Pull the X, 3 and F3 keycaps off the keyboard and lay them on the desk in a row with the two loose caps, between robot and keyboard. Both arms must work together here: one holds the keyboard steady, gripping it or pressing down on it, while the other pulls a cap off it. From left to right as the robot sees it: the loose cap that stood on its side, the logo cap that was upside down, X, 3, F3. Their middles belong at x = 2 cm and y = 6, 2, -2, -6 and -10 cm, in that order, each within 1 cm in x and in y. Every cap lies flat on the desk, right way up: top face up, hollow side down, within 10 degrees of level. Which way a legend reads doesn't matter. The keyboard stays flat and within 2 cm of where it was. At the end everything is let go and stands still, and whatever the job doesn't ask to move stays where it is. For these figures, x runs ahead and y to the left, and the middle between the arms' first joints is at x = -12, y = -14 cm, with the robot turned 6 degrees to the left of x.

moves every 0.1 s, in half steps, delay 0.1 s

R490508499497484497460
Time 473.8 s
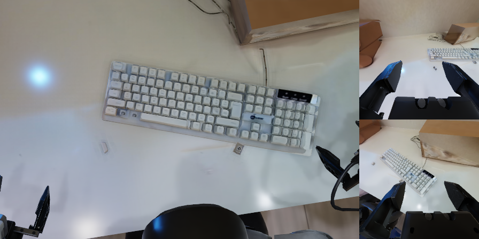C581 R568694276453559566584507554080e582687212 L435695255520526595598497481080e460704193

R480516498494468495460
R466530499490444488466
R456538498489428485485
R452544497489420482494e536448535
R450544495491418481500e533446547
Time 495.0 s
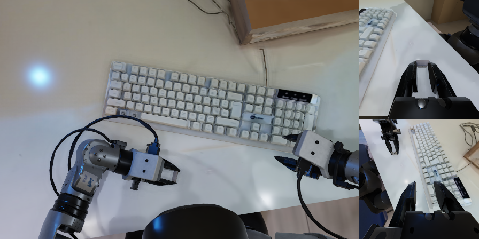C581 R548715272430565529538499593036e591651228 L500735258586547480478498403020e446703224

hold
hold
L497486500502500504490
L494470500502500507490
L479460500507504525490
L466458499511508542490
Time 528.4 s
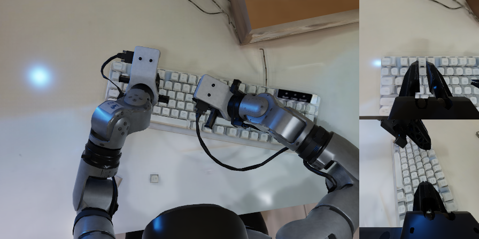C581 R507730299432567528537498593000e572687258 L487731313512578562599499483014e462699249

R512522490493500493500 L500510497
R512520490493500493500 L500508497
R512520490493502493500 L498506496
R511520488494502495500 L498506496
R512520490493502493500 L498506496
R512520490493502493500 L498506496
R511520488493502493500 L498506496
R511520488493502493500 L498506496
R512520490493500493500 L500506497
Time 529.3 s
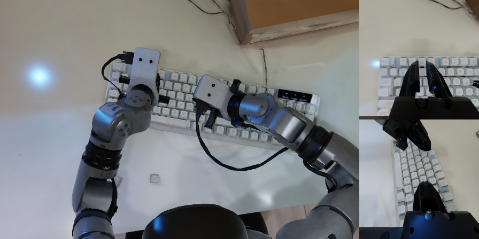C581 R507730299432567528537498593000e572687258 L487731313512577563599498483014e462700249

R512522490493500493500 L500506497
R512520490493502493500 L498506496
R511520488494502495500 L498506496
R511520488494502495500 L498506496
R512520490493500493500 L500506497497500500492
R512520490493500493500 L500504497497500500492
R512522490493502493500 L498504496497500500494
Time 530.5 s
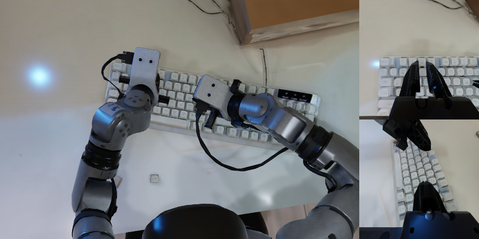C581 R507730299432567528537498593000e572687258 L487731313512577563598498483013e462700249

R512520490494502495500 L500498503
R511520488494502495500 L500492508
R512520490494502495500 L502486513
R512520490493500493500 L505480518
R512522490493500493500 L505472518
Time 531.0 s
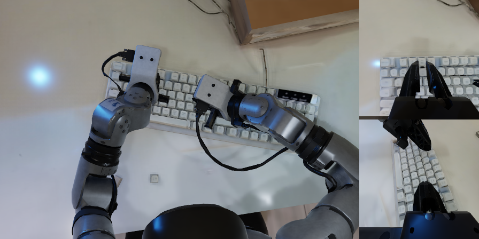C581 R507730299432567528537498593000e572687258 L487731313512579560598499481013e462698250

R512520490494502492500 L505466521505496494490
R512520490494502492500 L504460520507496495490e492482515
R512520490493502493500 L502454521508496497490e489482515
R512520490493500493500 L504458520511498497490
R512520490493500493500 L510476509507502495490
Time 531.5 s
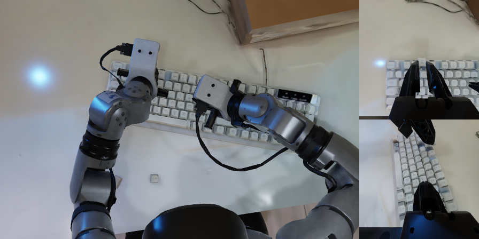C581 R507730299432567528537498593000e572687258 L486728316510579560599500483013e462696253

R511520488493502493500 L509486505
R511520488494502495500 L509486505
R512520490494502495500 L507486507
R512520490493500493500 L509486505
R512522490493500493500 L507488507
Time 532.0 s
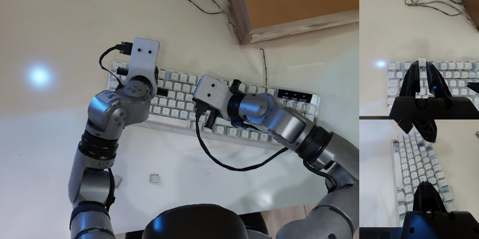C581 R507730299432567528537498593000e572687258 L486727316511579561599500483013e461696253

R512522490493502493500 L506490505
R512520490494502495500 L503494503
R511520488493502493500 L501498501
R511520488493500493500
R512522490493502493500
R512520490493502493500
R512520490493502493500
R511520488493500493500 L503488479500514500490
R512520490493502493500 L506474457500528500490
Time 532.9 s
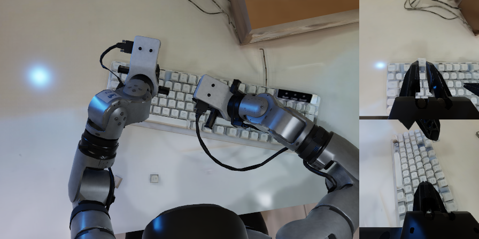C581 R507730299432567528537498593000e572687258 L487725316512577562598499482013e460695253

R512520490493502493500 L516470420500550500490
R512520490493502493500 L523478397497566500490
R512522490493502493500 L527486384500576500490e409470455
R512520490493502493500 L532494378499580499490e407456451
R512520490493502493500 L539502374497580497490
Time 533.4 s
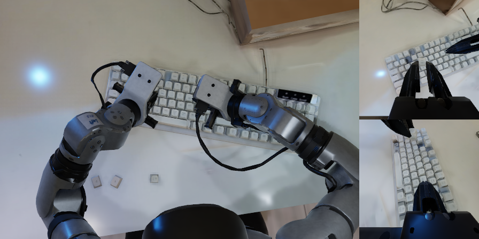C581 R507730299432567528537498593000e572687258 L488719299535577553583501444013e447692246

R512520490493502493500 L542502373496582496490
R512520490493502493500 L530508381501578499490
R512520490493502493500 L528512383501578499490
R512522490493500493500 L527534390501574499490
R512520490493500493500 L524554400501568499490
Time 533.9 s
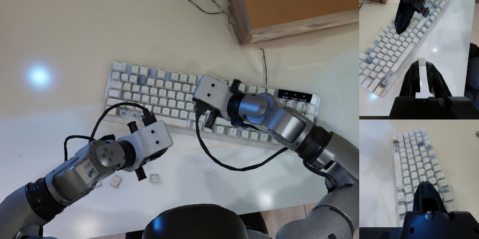C581 R507730299432567528537498593000e572687258 L495720271560577521536497407013e434682235

R512520490494502495500 L515562424501550499490
R512520490494502495500 L507558447503536500490
R512520490494502495500 L499540475503518503490
R512520490493502493500 L497522489500506503490
R512520490493502493500 L496510496
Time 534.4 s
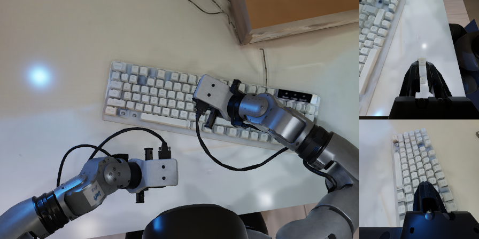C581 R507730299432567528537498593000e572687258 L498730258565576503506499400013e433683231

R512522490493502493500 L494508497
R512522490493500493500 L494508497
R512520490493500493500 L494508497
R511520488494500495500 L496512499
R511520488494502495500 L497518500
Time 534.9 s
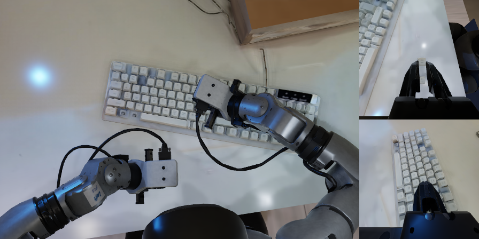C581 R507730299432567528537499593000e572687258 L498731258565576502506498400013e433683231

R512520490494502495500 L500520500
R512520490493502493500 L500518500
R512522490493502493500 L500516500
R512522490493502493500 L499514499
R512520490493502493500 L499508499
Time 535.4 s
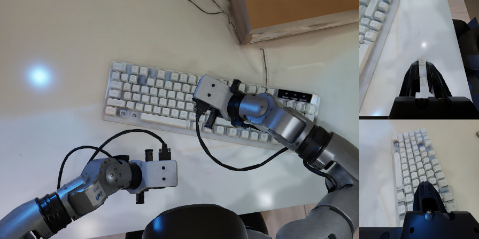C581 R507730299431567528537498593000e572687258 L498734258565576502506498400013e433685230

R511520488493502493500
R511520488493502493500
R512522490493502493500
R512520490493502493500
R512520490493500493500
R512520490493500493500
R512520490493502493500
R512520490494502495500
R512520490494502495500
R512520490493502493500
R512520490493502493500
R512522490493502493500
R512520490493502493500 L500498500500500500514
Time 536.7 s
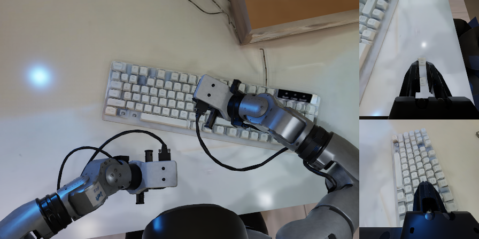C581 R507730299432567528537498593000e572687258 L497735257565576502506498400013e433685230

R512522490493500493500 L499496501500500500509
R512520490493500493500 L497480503
R512520490493502493500 L497464506500496500500
R512520490493502493500 L492456520501480499500
R512520490493502493500 L489458533499464499500
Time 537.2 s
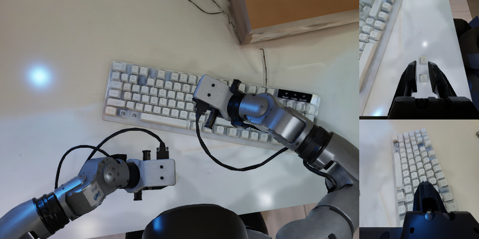C581 R507730299432567528537499593000e572687258 L496732259564577504508499400022e433683230

R512520490493502493500 L477466555499444499500
R512520490493502493500 L469472567499430499500
R512520490493502493500 L464482573499422499500
R512520490493502493500 L464486575499420499500
R512520490493502493500 L460494577497420500500
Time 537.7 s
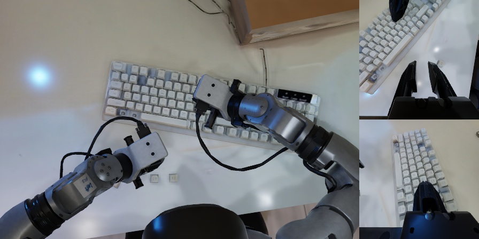C581 R507730299432567528537499593000e572687258 L491726272556576533552499415022e434685229

R512520490493502493500 L455498576497420500500e545564516
R512520490493502493500 L454498574496420502500e553564522
R512520490493502493500 L451496575496420502500
R512520490493502493500 L456496563496432502500
R512522490493502493500 L466494553497442500500
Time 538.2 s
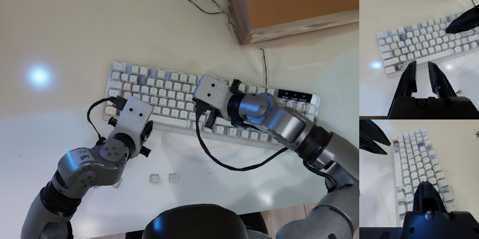C581 R507730299432567528537499593000e572687258 L483726289527577558592499460022e443697233

R512520490494502492500 L479504535499462501500
R512520490493502493500 L491512522499478499500
R512522490493502493500 L496510510501490499500
R512520490493500493500 L499504504
R512520490493500493500 L504498501
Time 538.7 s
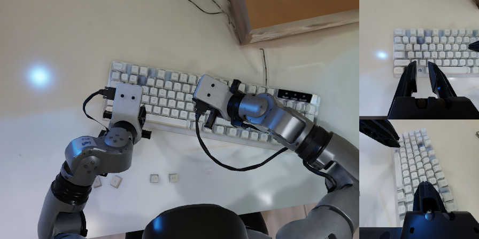C581 R507730299432567528537498593000e572687258 L479728295511578562599499483022e448700236

R512520490494502495500 L507496501
R512520490494502495500 L507496501
R512520490494502495500 L507496501
R512520490493500493500 L506496503
R512520490493500493500 L504496501
R512520490493502493500
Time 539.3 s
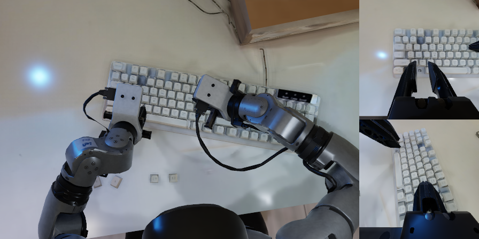C581 R507730299432567528537498593000e572687258 L479728295512578562599499483021e448701236

R512520490494502495500
R512520490494502495500
R512520490493502493500
R512520490493500493500
R512522490493500493500 L501508501500502500492
R512520490493502493500 L503516500500502500492
R512520490495502493500 L500518500
R512520490495502493500 L497516497
R512520490493502493500 L496510499
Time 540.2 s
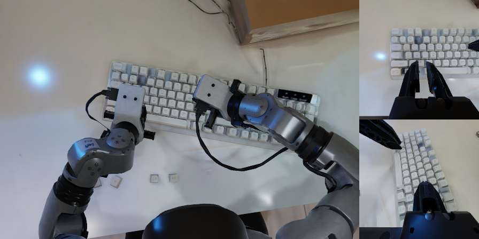C581 R507730299432567528537498593000e572687258 L480729295513577562598498481014e448701235

R512522490493500493500 L496506499
R514522488493500493500 L496506499
R512520490493502493500 L496506499
R512520490493502493500 L496504499
R512520490493502493500 L496504499
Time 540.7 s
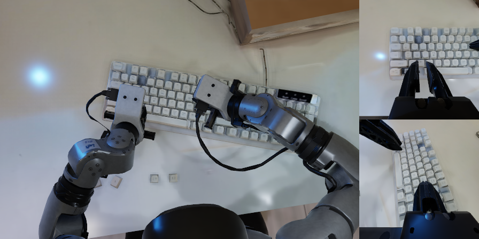C581 R507730299432567528537498593000e572687258 L480730295513577562598498482014e448701235

R512520490493502493500
R512520490493502493500
R512520490493500493500
R512520490493502493500
R512520490493502493500
R512520490493502493500
R512520490493502493500
R512520490493502493500 L500504500
R512520490493500493500 L500506500
R512522490493502493500 L501510499
